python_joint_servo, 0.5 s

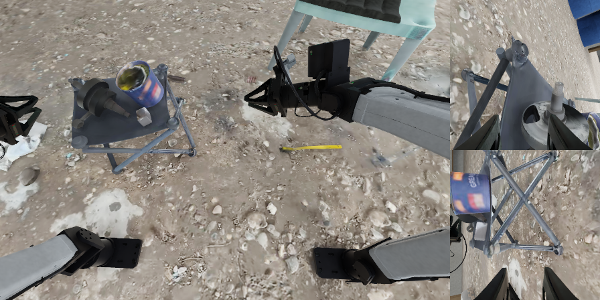R joints 22 101 74 -10 -46 46, 389 -53 212, 24 87 -42, 13 -46 -88, 26. L joints 47 73 50 -13 50 -35, 325 502 238, 92 -14 -37, 27 -49 83, 36. Camera 54 5 573, 45 2 -90, 4 -100 0
right.servo_j([0.387, 1.769, 1.290, -0.179, -0.805, 0.810])
right.gripper.move(0.026)
left.servo_j([0.823, 1.274, 0.875, -0.224, 0.868, -0.611])
left.gripper.move(0.036)

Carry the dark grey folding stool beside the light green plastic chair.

right.servo_j([0.477, 2.082, 1.556, -0.003, -1.021, 1.082])
left.servo_j([0.881, 1.451, 0.796, 0.119, 1.103, -0.819])
